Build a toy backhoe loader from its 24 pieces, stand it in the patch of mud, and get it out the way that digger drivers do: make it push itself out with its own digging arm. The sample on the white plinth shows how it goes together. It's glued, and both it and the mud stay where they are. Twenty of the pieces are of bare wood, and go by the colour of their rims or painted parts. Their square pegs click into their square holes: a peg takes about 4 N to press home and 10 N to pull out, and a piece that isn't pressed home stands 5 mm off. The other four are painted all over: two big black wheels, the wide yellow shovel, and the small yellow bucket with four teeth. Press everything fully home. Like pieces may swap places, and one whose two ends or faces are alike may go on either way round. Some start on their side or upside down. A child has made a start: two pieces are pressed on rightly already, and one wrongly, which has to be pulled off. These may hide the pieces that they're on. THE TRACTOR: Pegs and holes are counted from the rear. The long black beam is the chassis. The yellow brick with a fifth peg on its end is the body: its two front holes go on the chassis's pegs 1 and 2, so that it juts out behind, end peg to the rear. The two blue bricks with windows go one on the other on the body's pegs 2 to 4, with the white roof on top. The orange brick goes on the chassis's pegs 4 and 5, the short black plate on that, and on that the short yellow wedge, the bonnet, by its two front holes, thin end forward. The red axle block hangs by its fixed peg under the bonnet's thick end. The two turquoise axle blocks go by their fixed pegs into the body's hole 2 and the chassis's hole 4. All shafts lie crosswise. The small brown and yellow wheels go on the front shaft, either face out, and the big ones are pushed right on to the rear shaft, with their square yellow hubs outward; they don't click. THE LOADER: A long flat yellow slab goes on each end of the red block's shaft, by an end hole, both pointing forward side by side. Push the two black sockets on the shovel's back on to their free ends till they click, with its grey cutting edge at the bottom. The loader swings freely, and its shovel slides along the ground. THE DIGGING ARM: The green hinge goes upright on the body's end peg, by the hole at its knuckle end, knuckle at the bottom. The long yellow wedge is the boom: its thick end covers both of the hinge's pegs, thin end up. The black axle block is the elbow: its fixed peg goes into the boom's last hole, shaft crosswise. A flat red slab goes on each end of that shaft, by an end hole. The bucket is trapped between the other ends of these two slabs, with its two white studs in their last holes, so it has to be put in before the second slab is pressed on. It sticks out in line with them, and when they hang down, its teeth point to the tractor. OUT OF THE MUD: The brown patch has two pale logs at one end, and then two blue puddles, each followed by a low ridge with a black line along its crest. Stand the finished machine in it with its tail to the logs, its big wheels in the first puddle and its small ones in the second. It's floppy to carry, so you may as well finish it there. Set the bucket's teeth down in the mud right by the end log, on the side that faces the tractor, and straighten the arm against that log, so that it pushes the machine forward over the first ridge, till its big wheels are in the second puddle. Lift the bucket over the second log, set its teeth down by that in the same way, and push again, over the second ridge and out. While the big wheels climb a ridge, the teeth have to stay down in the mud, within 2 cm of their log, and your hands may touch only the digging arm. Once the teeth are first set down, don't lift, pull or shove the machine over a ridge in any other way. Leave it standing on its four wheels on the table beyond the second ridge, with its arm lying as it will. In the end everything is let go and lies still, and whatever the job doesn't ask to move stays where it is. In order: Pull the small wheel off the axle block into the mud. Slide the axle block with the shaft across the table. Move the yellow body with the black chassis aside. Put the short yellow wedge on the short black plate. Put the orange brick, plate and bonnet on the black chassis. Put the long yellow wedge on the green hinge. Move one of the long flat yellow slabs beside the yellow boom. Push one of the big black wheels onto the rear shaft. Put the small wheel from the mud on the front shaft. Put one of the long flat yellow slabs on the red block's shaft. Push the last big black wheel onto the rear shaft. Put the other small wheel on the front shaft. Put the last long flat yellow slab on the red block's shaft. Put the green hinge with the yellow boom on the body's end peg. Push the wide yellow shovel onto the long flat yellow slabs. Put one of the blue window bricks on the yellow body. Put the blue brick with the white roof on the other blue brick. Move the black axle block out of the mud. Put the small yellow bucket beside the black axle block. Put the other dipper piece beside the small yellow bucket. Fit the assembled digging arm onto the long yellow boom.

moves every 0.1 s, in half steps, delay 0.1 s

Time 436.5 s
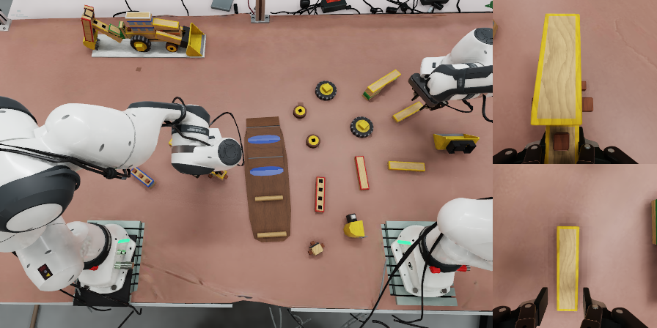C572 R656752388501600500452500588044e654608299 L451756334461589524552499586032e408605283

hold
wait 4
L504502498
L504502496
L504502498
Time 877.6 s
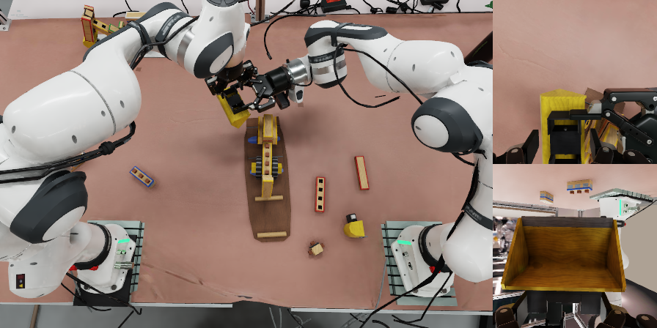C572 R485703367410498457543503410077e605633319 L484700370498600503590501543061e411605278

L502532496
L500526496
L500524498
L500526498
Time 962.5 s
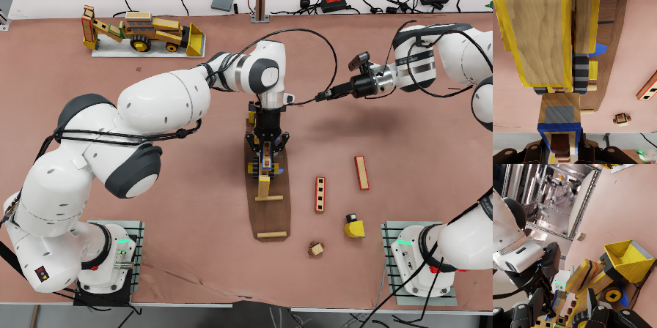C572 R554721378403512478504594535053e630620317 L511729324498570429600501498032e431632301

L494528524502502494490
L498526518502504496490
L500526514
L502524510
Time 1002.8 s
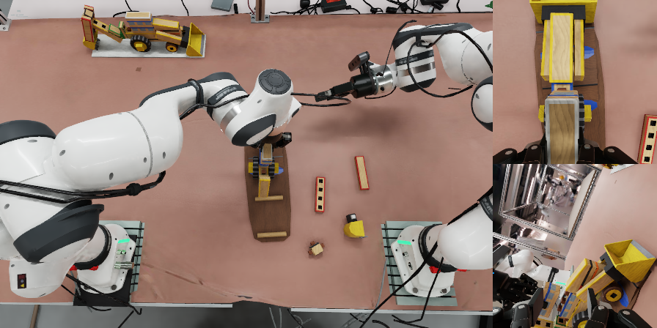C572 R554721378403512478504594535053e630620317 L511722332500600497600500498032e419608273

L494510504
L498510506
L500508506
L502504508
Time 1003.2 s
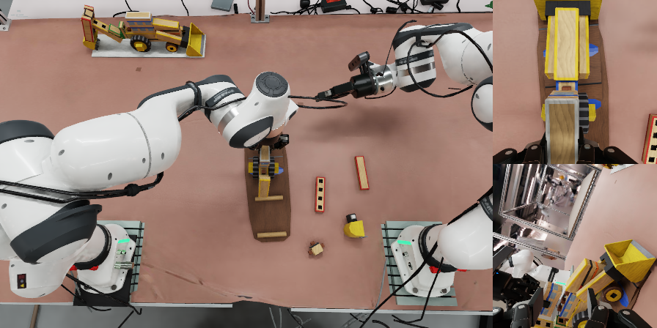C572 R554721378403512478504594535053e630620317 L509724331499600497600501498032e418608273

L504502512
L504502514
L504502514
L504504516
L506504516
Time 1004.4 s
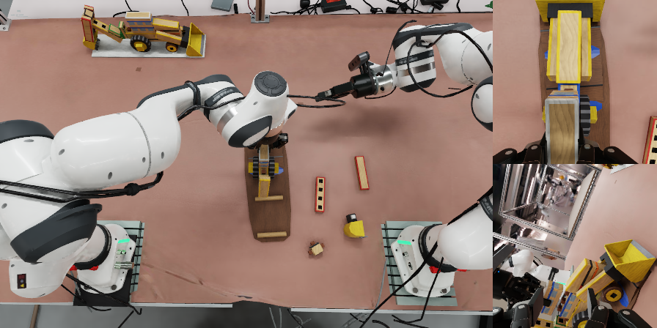C572 R554721378403512478504594535053e630620317 L509724332499600497600501499032e418608273

L506506514
L504506512
L502508510
L502508508
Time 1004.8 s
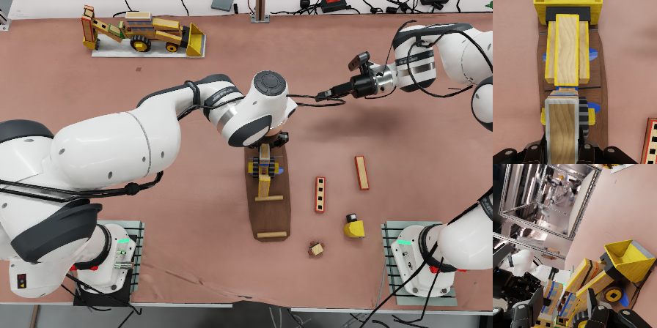C572 R554721378403512478504594535053e630620317 L509724333500600498600500499032e418608273

L504506504
L504502502
L504498502
L504496502
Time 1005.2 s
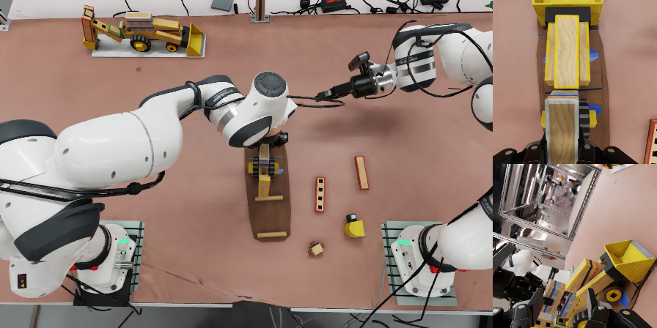C572 R554721378403512478504594535053e630620317 L509725333500600498600500498032e419608274

L502496502
hold
hold
hold
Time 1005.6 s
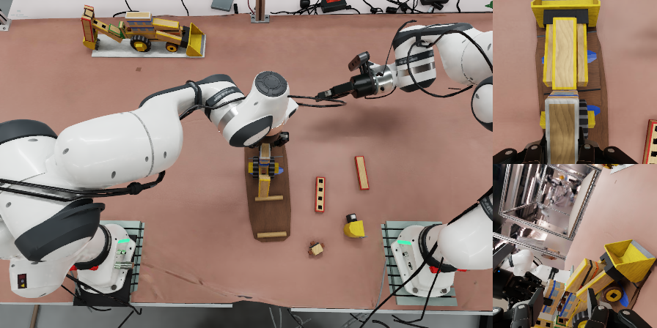C572 R554721378403512478504594535053e630620317 L510725334500600499600500497032e419609274

hold
L498500500
hold
L498500502
L500502500
hold
L500504498
hold
L500504500
L500504500
hold
L500504500
L500506500
L500508500
L498508500
L498508500
L498508500
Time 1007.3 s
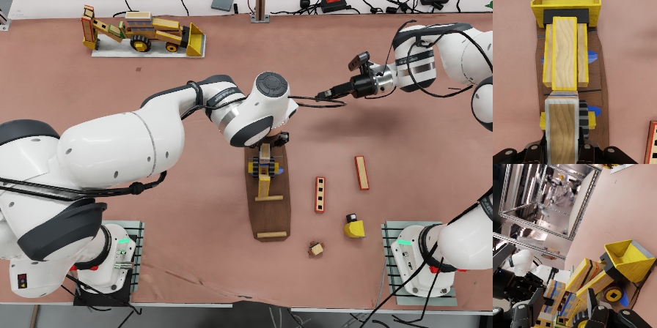C572 R554721378403512478504594535053e630620317 L510726334500600499600500497032e419609274

L500508500
L500504500
hold
hold
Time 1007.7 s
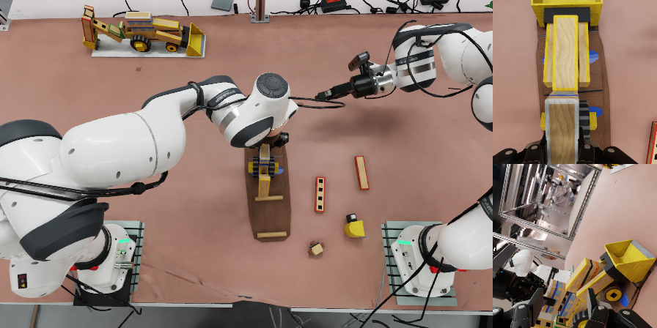C572 R554721378403512478504594535053e630620317 L509727334499600499600501497032e420609274

L500506500
L498512498
L496518498500500500490
L494524498
L492528498500498502490
L492526498
L488532496
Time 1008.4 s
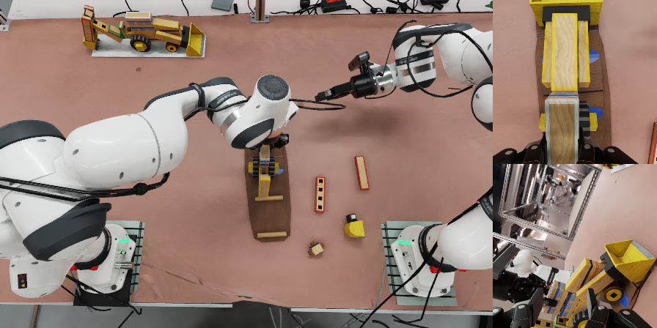C572 R554721378403512478504594535053e630620317 L510728334499600499600501497032e421610274

L486536496498498504490
L484542496
L482548494
L482554494
L480560494498498506490
L478562492498498506490
L476564492498498508490
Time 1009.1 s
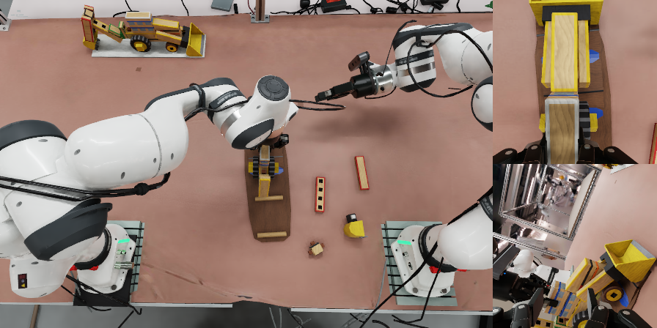C572 R554721378403512478504594535053e630620317 L510729334498600499600502497032e421610274

L476560494498498506490
L476558494498498506490
L476558494498498506490
L476558492498498506490
L482544494
L488528496498498502490
L492514498498498500490
L496502500500498498490
L498496500
L500492500
L500492500
L500492500
L500492500
L500492500
L500492500
L500492500
L500492500
L500492500
L500492498
L500492498
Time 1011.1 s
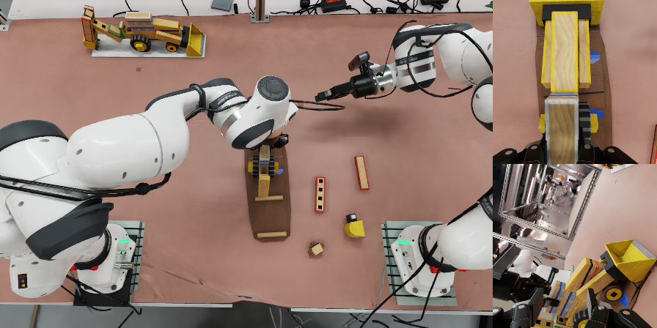C572 R554721378403512478504594535053e630620317 L509729334498600499600502497032e421610274

L502494496
L502494494
L502494492
L502494492
L502494494
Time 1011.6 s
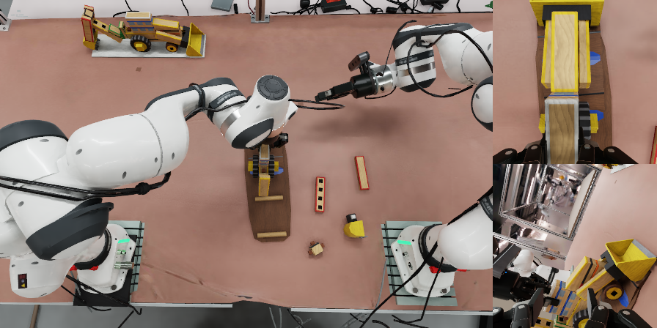C572 R554721378403512478504594535053e630620317 L509729335498600499600502498032e421610274

L500494494
L500494496
L500494498
L498496498
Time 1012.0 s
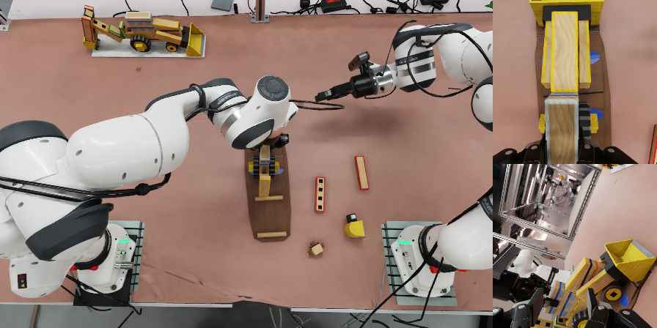C572 R554721378403512478504594535053e630620317 L510729334499600499600501498032e421610274

L498496498
hold
hold
hold
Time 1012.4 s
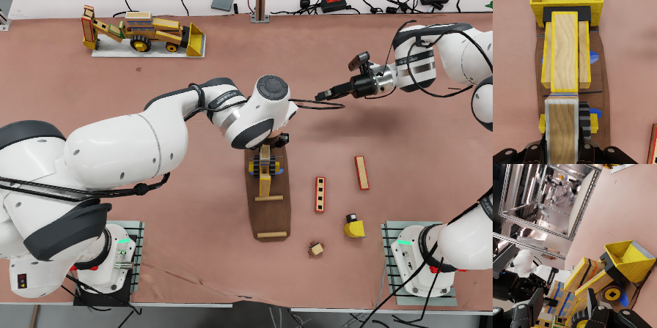C572 R554721378403512478504594535053e630620317 L510728334499600499600501498032e421610274

hold
hold
L500500500500502498514
L500496500500500498512
L500496500500500498512
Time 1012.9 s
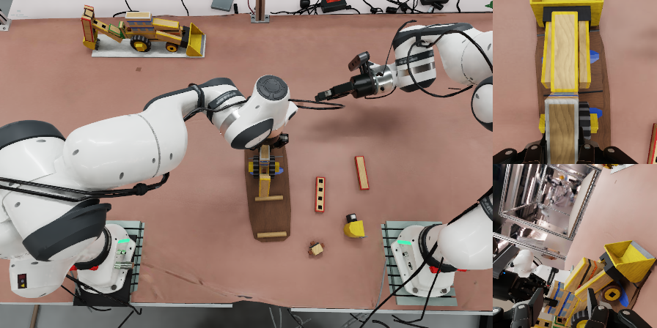C572 R554721378403512478504594535053e630620317 L510728334499600499600501498032e421610274

L500498500500502498508
L496500500
L492504500
L492488502
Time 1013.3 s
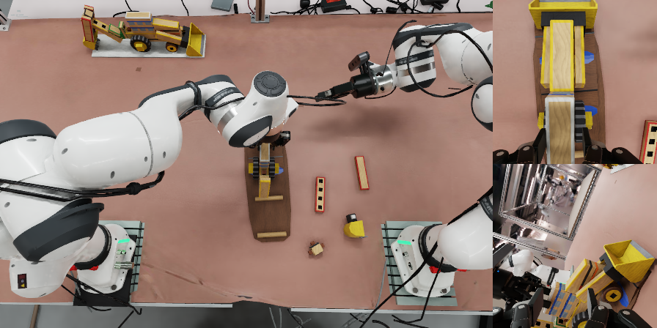C572 R554721378403512478504594535053e630620317 L511724334502600499600498498044e419608274

L492468502
L492456502
L492448504500502506500
R500482500 L494466506502502506500
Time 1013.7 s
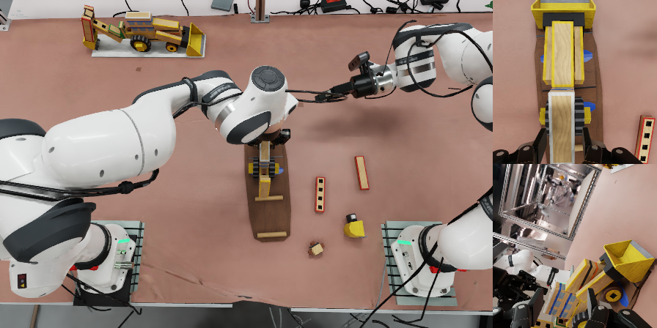C572 R554721378403512478504594535053e630620317 L510720333503600498600497498044e416607273

R500466500 L494488510504502508500
R500436498 L494506512506502508500
R502412498 L494516512506502510500
R502416494 L494518514506502510500
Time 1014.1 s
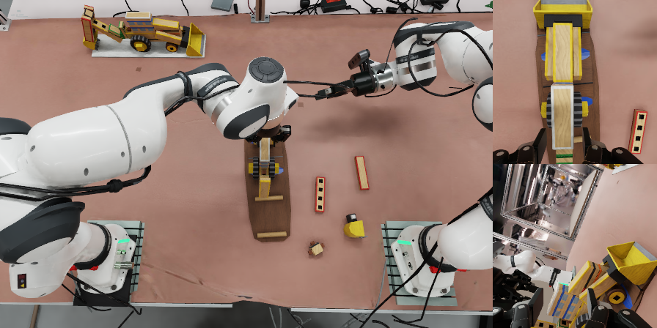C572 R553719378403511478503594534053e630620317 L510714332504600497600496498044e413605273

R504408486502504496512 L494518514506502510500
R506406476502506494512 L496516514504500508500
R506402466500506492511 L502516512504498506500
R506422466500506492500 L506512510
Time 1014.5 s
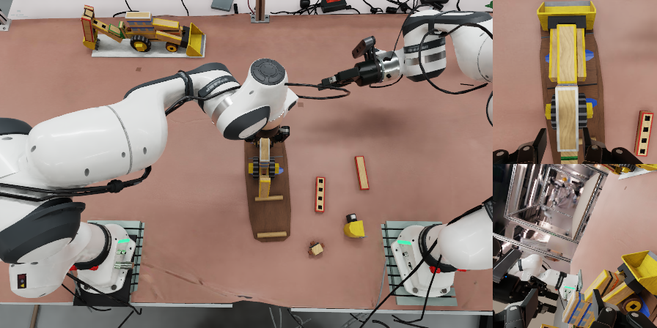C572 R553704380403511479503594535065e631614310 L509715333501600498600499497044e414605273

R502430452500514486500 L508508508
R501436438500522480500 L506504504
R497436426500526476500 L504500502
R493432410498532474500
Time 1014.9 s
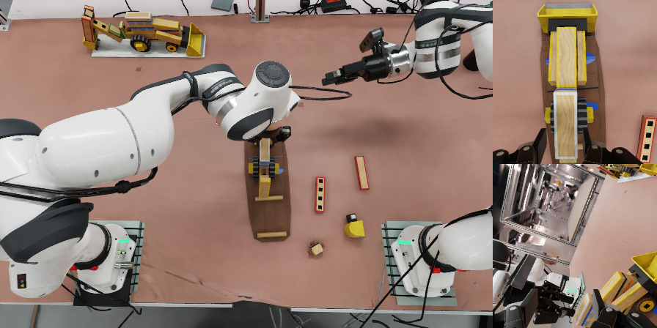C572 R553695378403515482508594534065e632607300 L510716334500600499600500498044e416607273

R493432400498538472500 L498496500
R499444406500534474500 L498496498
R503456398500536472500 L496498498
R505466396500538472500 L498498496
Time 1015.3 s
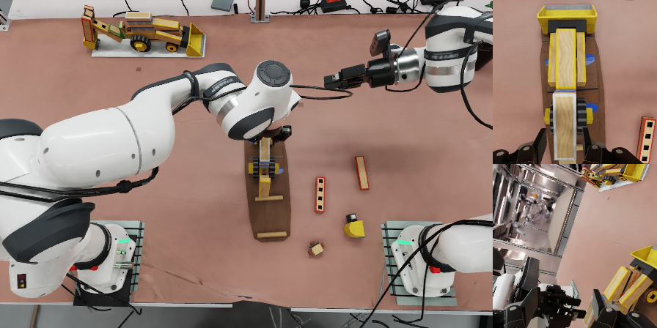C572 R550685367404528497526592529065e636597273 L510716334499600499600500498044e416607273

R507478416500532478500 L498498496
R507482408500534476500 L498498496
R509484404500538472500 L498498496
R511490424502530478500e549532356 L498498496
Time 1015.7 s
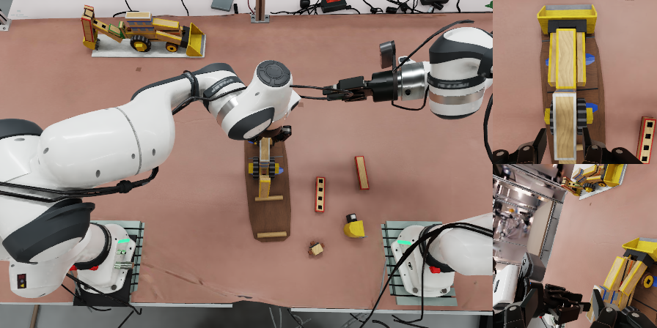C572 R549681357408539509540589524065e639596252 L510716334499600499600501498044e416607273

R511488414502532476500e557546351 L498498496
R515488410502536476500 L498498498
R517492430502530482500 L498498498
R515494420504532478500 L498498498
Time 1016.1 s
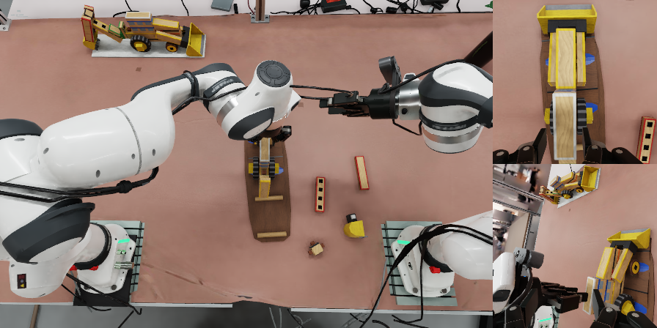C572 R547680345418552524556582512065e645600232 L510716334499600499600501498044e416607273

R519496416504534474500 L496498498
R523500436506528478500 L498498498
R523498428508530474500 L498498498
R527500426508534472500 L498498498
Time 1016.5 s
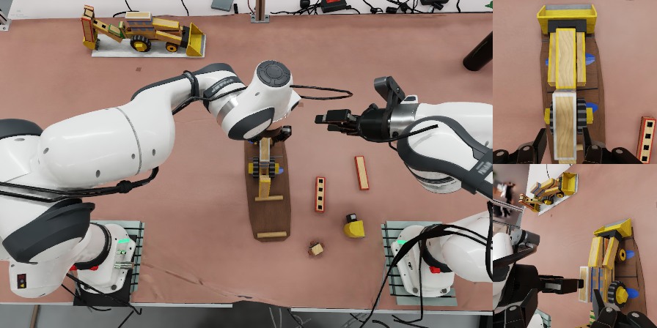C572 R545681335428561533565576502065e648606219 L510716334499600499600501498044e416607273

R529500446508528476500 L496498498
R529502438510532474500 L496500498
R533504438510536470500 L498500498
R536502458510530476500
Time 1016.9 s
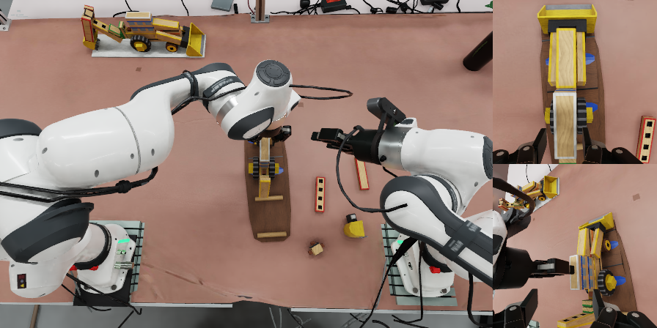C572 R543682322442571540574566491065e650618204 L510716334500600499600500498044e416607273

R536502456510534474500
R536504452510538472500
R532500464510530476500
R524498456512532474500
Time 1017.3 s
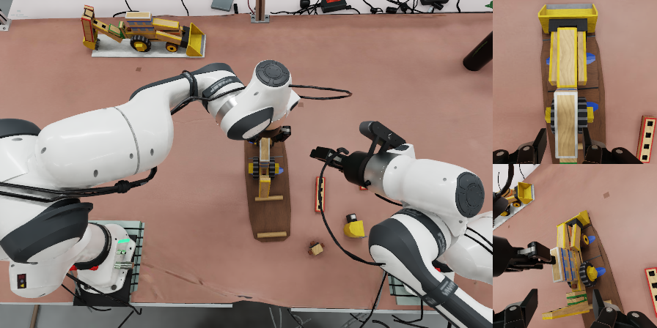C572 R544686311458578546580556478065e648633191 L509716334500600499600500498044e416607273

R522500452510534472500
R520496464510530476500
R514498460510532476500
R514504454510534472500e474556476
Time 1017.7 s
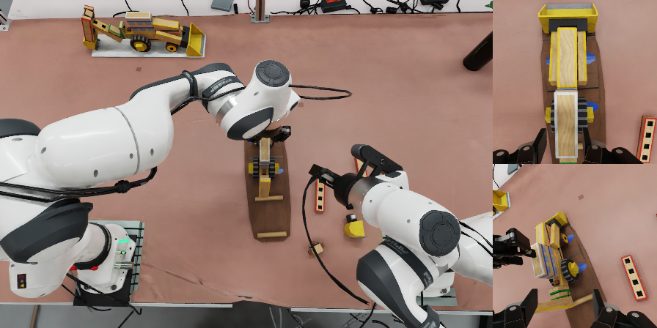C572 R545690301475583550582545466065e647645184 L509716334500600499600500498044e416607273

R514500466510530476500e476540484
R508504458510530476500
R506510452508532474500
R508506462508528476500
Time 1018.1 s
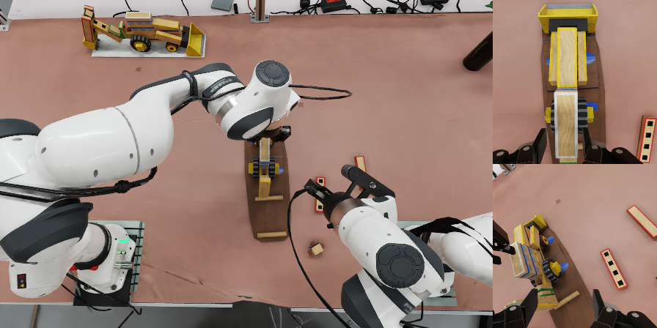C572 R545694292493585552581535454065e644649183 L509716334500600499600500498044e416607273

R504510460510530474500
R504516456510532472500
R504512464510528476500e452508498
R500518460510528476500e448500501
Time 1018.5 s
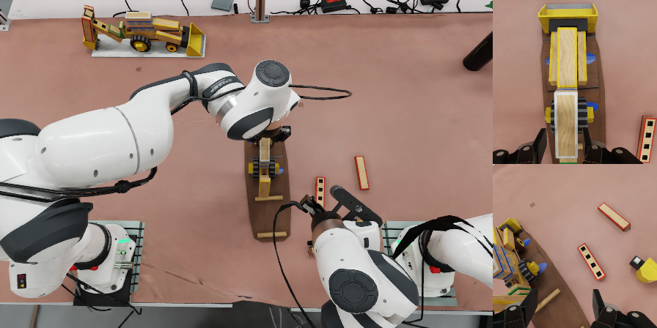C572 R545699283510586551578525443065e639651182 L509716334500600499600500498044e416607273

R500524454506528474500
R500524454504526476500
R496530452502526476500
R494534452502528476500
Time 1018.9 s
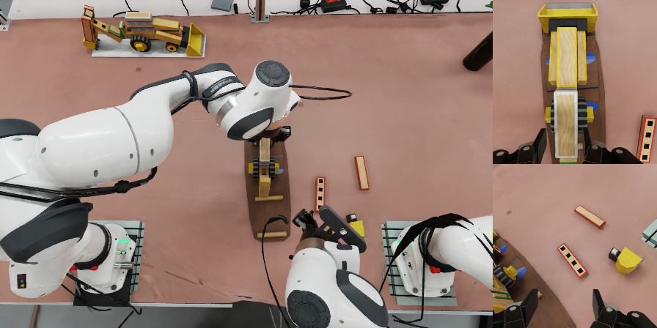C572 R545707273529582549570517431065e631652182 L509716334500600499600500498044e416607273

R494538452500528474500
R494544454500526476500e426484521
R492550456500526476500e426486523
R492556454500524478500
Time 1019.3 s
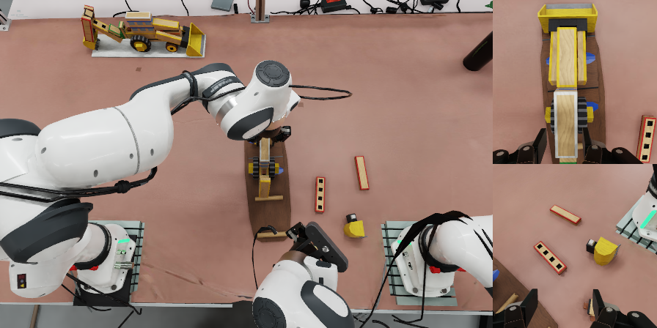C572 R545716264545578543561508421065e621653183 L510716334500600499600500498044e416607273

R494538466500518484500
R494544472500516486500
R494554474500514490500
R494570472498516490500
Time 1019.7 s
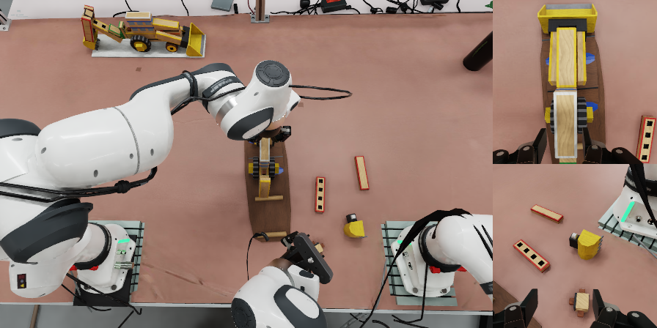C572 R544725258557573539554503416065e613653185 L510716334500600499600500498044e416607273

R494558478498512492500e462512512
R494562490500508496500e468516508
R494564496
R494568500
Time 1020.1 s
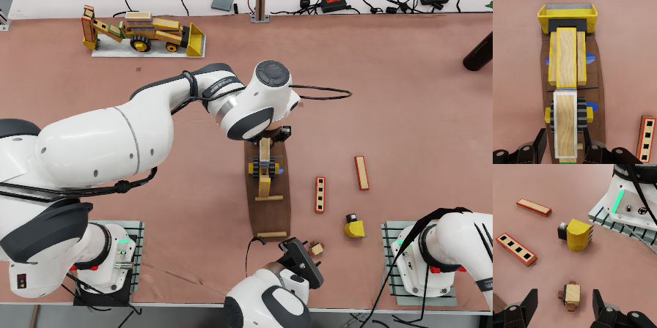C572 R544735254562570535549500413065e608655187 L510716334500600499600500498044e416607273

R492552506
R492546510
R490540514
R488538516
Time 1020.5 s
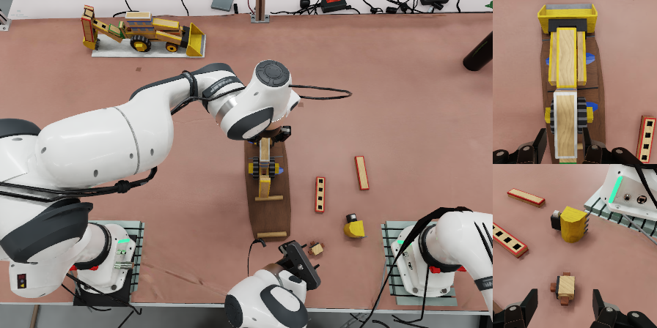C572 R545744252563570533548498412065e606656187 L510716334500600499600500498044e416607273

R488536518
R488526520
R488522522506500504500
R488522522506500504500
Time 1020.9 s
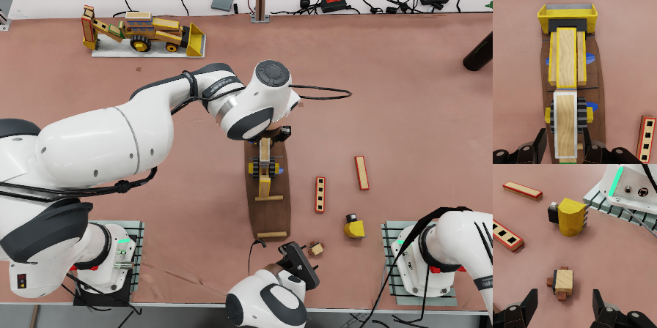C572 R545748251563570532548497412065e605657187 L510716334500600499600500498044e416607273

R486524522506498504500
R486522522506498504500
R488522522506498504500
R488520522506498504500
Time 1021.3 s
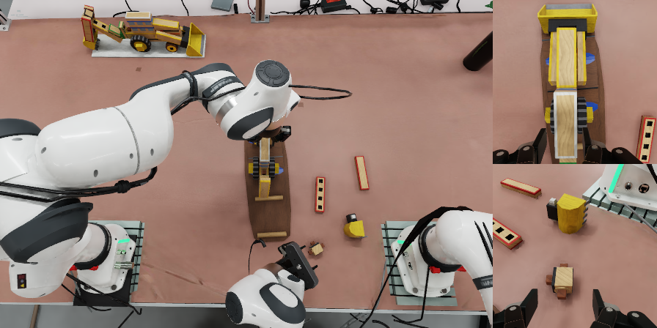C572 R545750251564570531547497412065e604658187 L510716334500600499600500498044e416607273

R488516522506498504500
R488512522506498504500
R488508522506498504500
R486508522506496504500
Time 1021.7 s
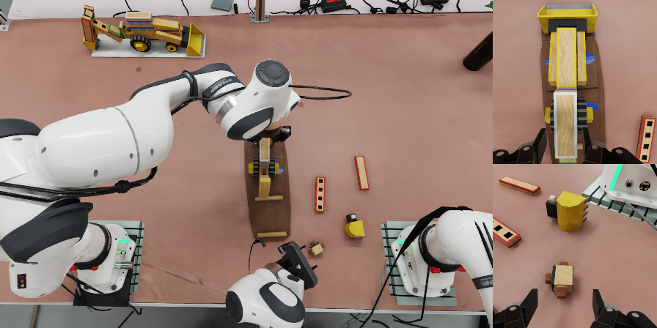C572 R545752251564570531547497412065e604659187 L510716334500600499600500498044e416607273

R488506520506498504500
R492502516
R496498510
R498496504
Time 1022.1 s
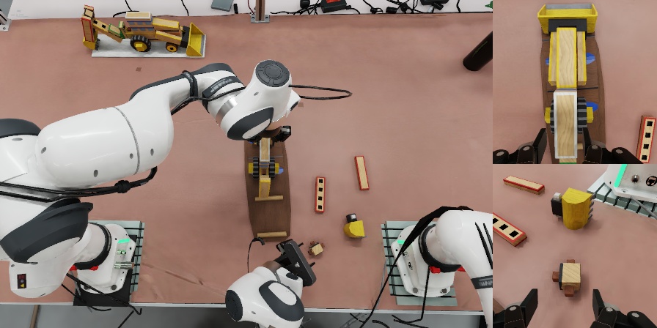C572 R544753254562571533547500412065e603662187 L510716334500600499600500498044e416607273

R500496498
R504496496
R504496496
R506496496
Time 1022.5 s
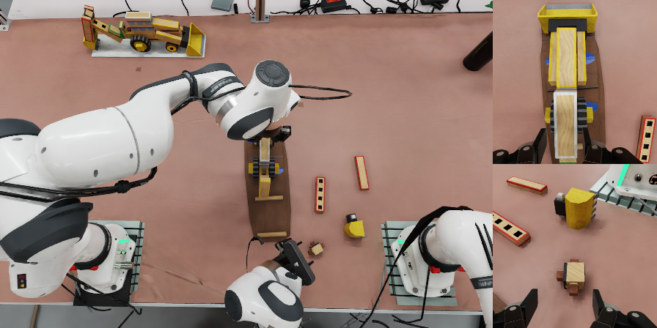C572 R543753255562571534548501412065e603663187 L510716334500600499600500498044e416607273

R506498496
R508498496
R508498496
R508498496
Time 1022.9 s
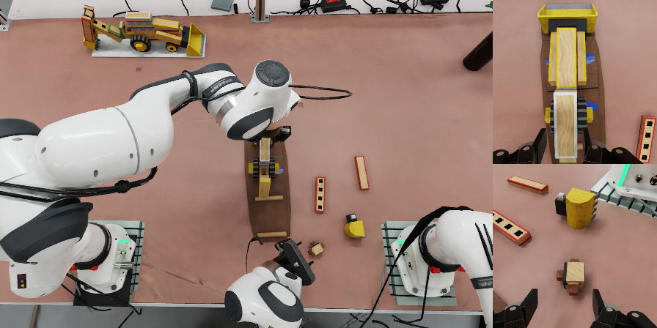C572 R543753254562571535548501412065e603663187 L510716334500600499600500498044e416607273

R506498498
R506498500
R504498500
hold
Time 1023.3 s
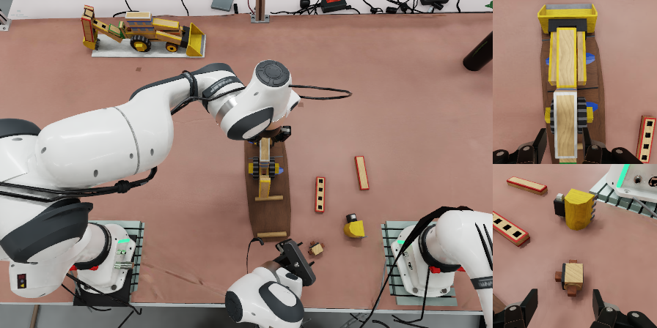C572 R543753254562571534548500412065e604663187 L510716334500600499600500498044e416607273

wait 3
R504506500
R510510502
R520522508
R528532514
